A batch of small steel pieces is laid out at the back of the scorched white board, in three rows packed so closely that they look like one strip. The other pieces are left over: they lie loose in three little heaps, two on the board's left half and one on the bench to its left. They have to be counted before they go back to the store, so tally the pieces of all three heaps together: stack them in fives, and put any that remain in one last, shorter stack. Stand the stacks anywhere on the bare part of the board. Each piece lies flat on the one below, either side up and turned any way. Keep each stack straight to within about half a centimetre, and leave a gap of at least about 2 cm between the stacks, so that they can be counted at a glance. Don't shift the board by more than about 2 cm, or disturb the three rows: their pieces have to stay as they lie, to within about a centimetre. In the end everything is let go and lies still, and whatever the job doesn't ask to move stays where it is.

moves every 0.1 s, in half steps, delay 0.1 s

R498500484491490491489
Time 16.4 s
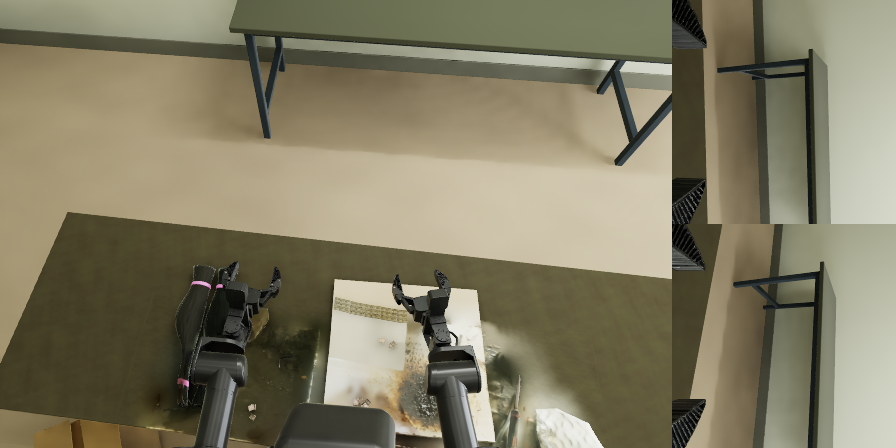C560 R559812391488528595599501513106e571771246 L446807396514526596599502485105e433772251

R496502470484480482490
R497496464483476478481e579480488
R493500461481474478485e582476493
R493500461481472476481
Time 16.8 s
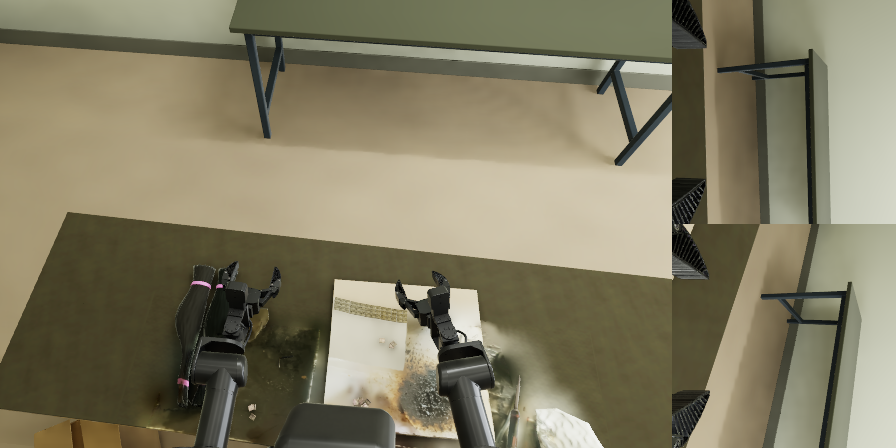C560 R559813385479541589596492526092e580769244 L446807396514526596599502485105e433772251

R491500463481474478486
R495500464481476478481
R493498465481474478487
R494496467483474478481
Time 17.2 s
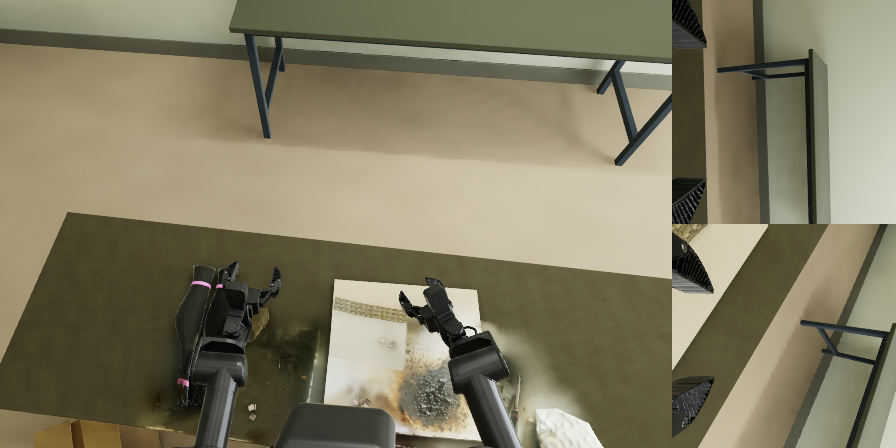C560 R558814375471559575586482548069e594763247 L446807396514526596599502485105e433772251

R496498466483474478487
R496500466483474478481
R496500466483476478486
R494500467481476478481
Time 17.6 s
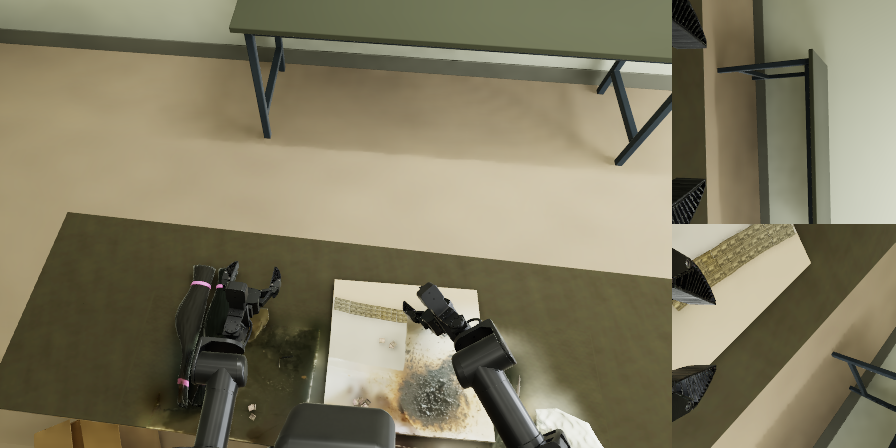C560 R557815369468572562574478563052e602757251 L446807396514526596599502485105e433772251

R494502467481474478486
R496502468483474478481
R496504468481474478486
R496506468481474478491
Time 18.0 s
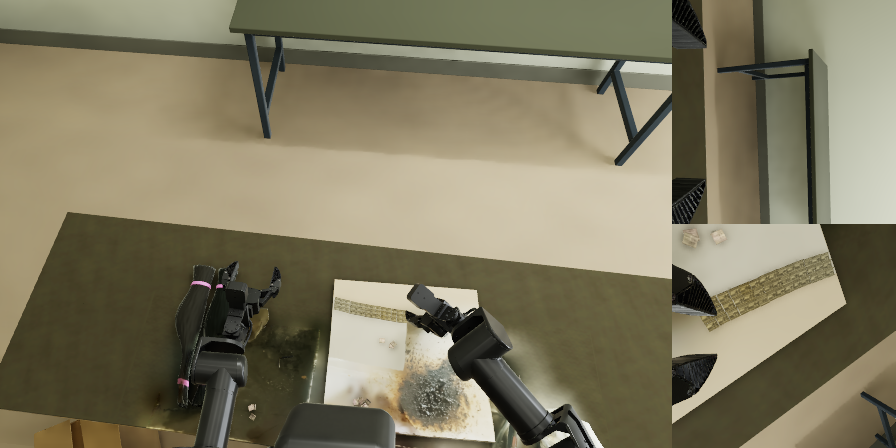C560 R556816360471586543556479580029e609749261 L446807396514526596599502485105e433772251

R498506470483474478500
R498512468483474478500
R498514468481474476500
R498518470481476476500
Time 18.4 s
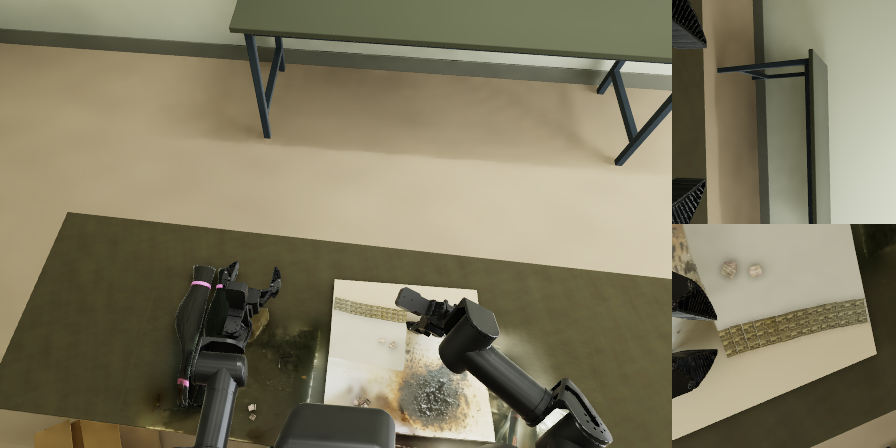C560 R556818353477593528539483590027e611743269 L446807396514526596599502485105e433772251

R499518476483476478500
R498512486490486487500
R497512494493488489500
R499516492491486489500
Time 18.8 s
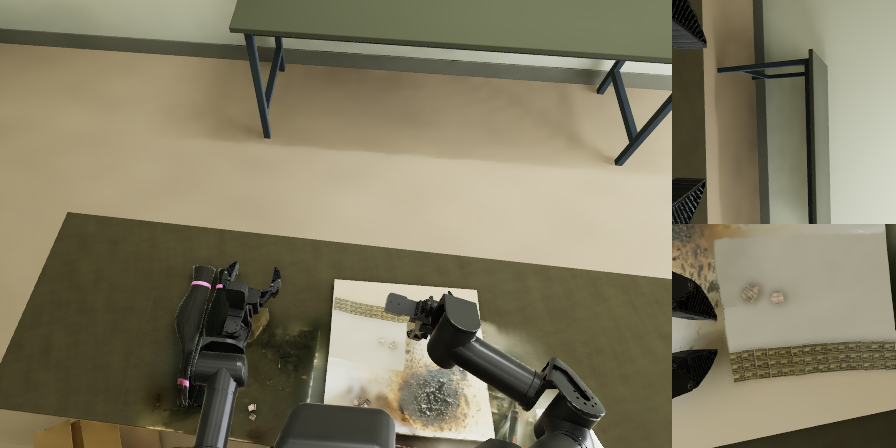C560 R556821349487598515525489596026e609740278 L446807396514526596599502485105e433772251

R497516492491486489500
R499514494491490491500
R498512496491488489500
R500514498490486487500
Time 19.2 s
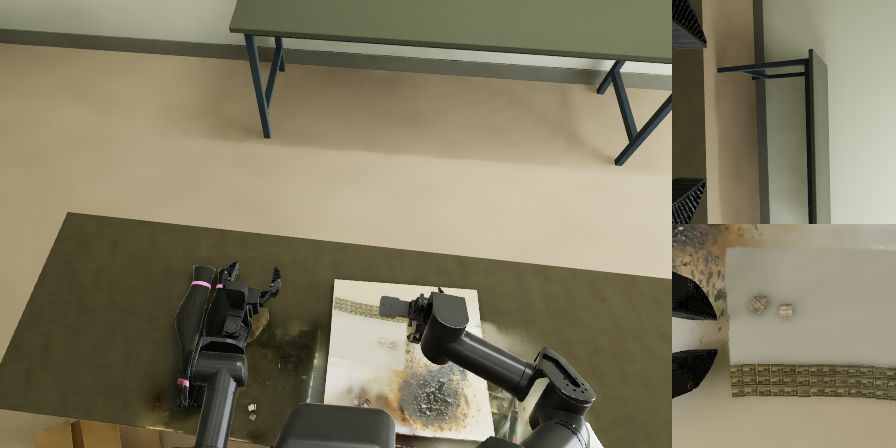C560 R556825347493600507516494599026e607738283 L446807396514526596599502485105e433772251

R498514500488484487500
R498510502493488491500
R499502504498494496500
hold
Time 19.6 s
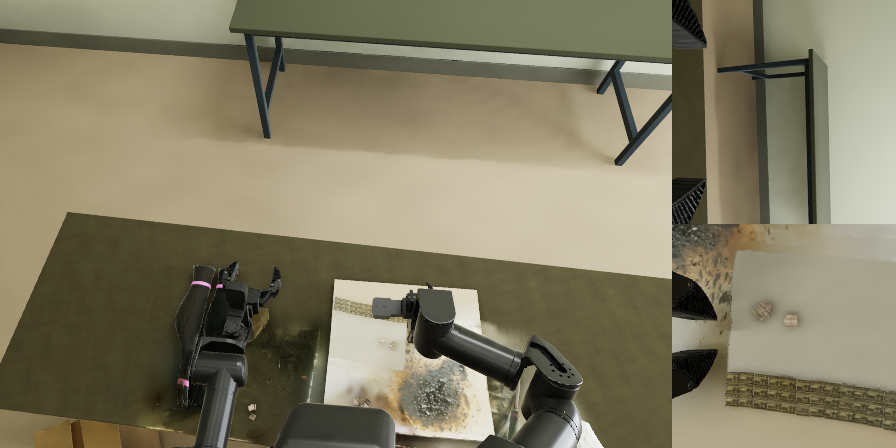C560 R556827347500600500507500600026e603737288 L446807396514526596599502485105e433772251

hold
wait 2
R486500498
R471500498
R449500495
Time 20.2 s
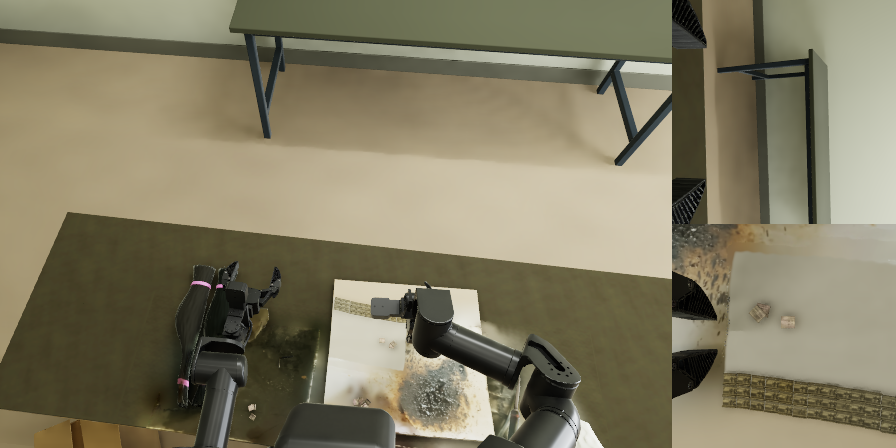C560 R553827346500600500507501600026e601737289 L446807396514526596599502485105e433772251

R435500494
R447500495
R457504495
R465506496
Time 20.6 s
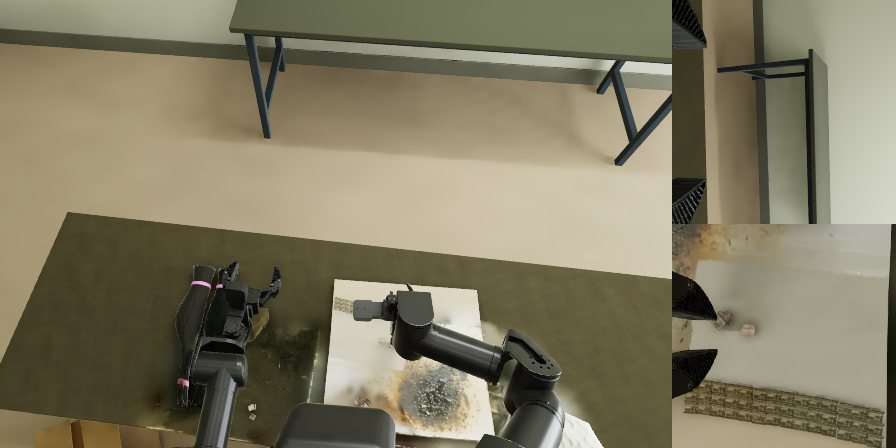C560 R543827345500600500506501600026e596740292 L446807396514526596599502485105e433772251

R463506495
R482504500
R488510502
R490514501
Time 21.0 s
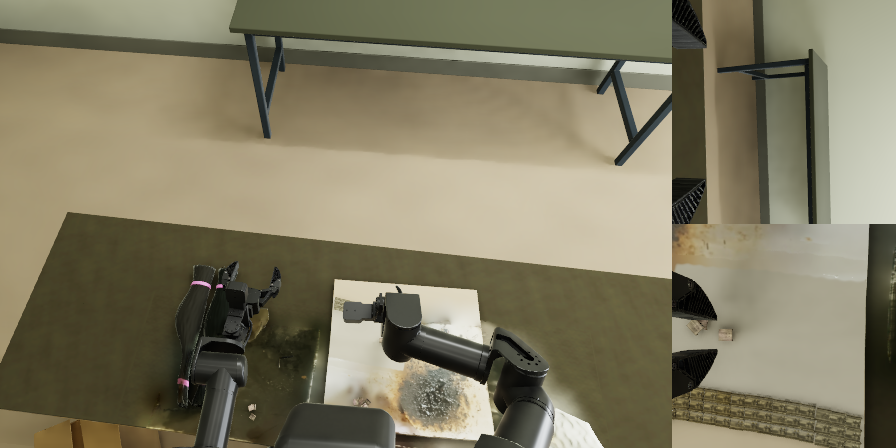C560 R537828345500600500506500600026e591742294 L446807396514526596599502485105e433772251

R488514498
R489514495
R494508499
R498510498
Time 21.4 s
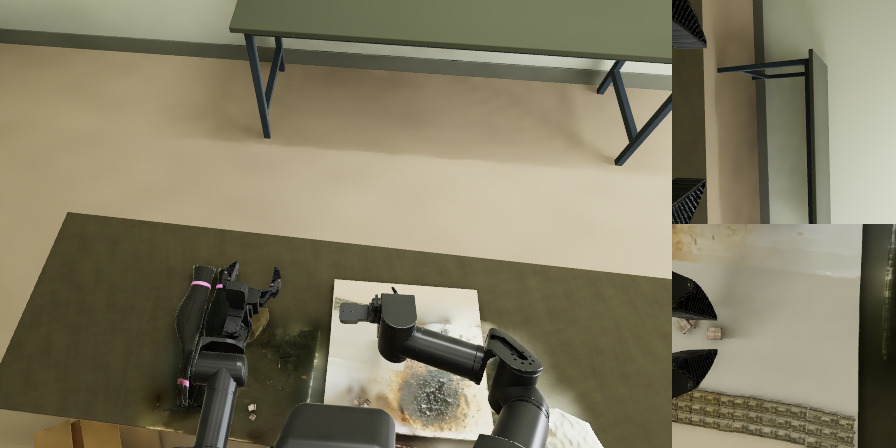C560 R535830345500600500506500600026e589743294 L446807396514526596599502485105e433772251

R502514500
R500518498
R500512498
R498504498
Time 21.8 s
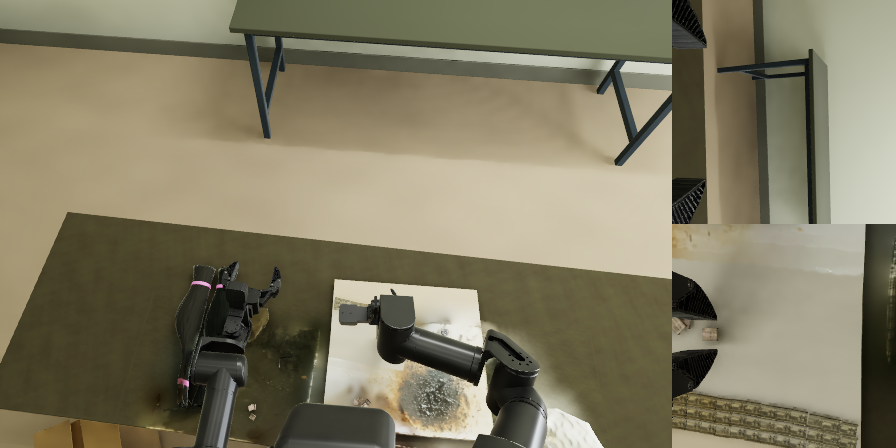C560 R535833344500600500506500600026e588744294 L446807396514526596599502485105e433772251

hold
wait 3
R500506502
R500508502502502500500
R500512500
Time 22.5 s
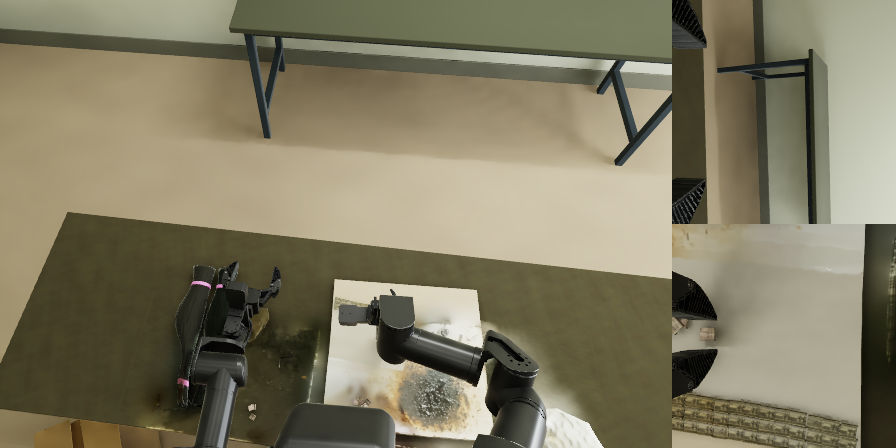C560 R535834345500600500507500600026e588744293 L446807396514526596599502485105e433772251

R500514498
R500512500
R500508500
R500506500
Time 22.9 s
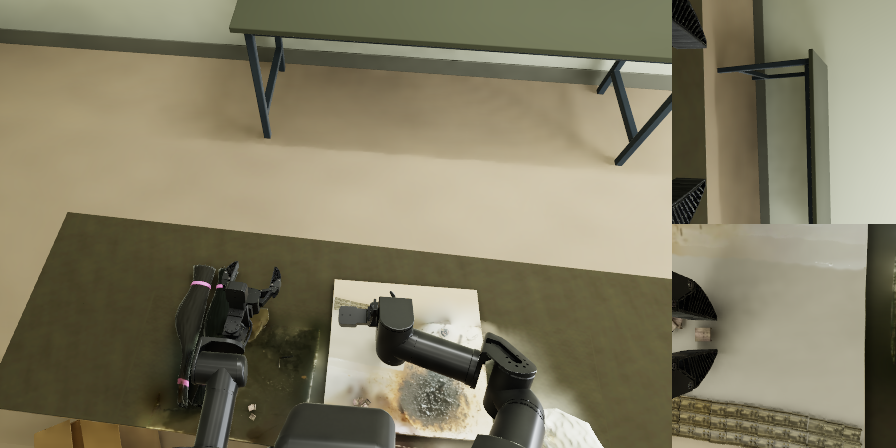C560 R535836345500600500507500600026e587745293 L446807396514526596599502485105e433772251

R500506500
R500508500
R500508500
R500508498
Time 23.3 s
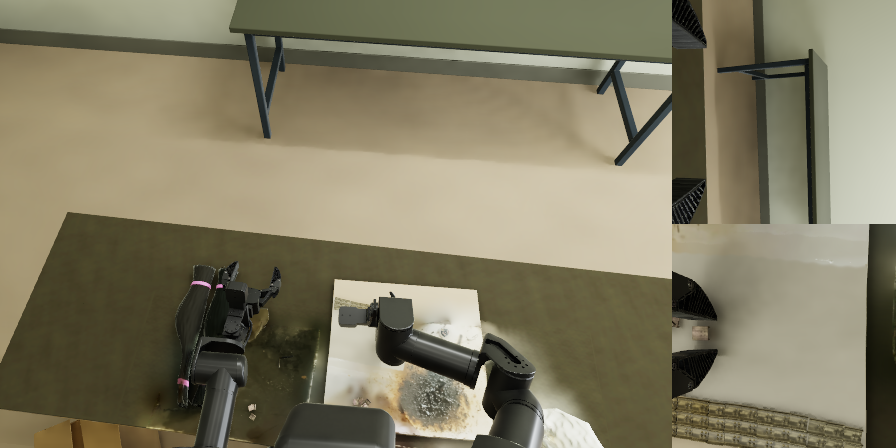C560 R535837345500600501507499600026e587746293 L446807396514526596599502485105e433772251

R500500500
hold
R500498500
hold
hold
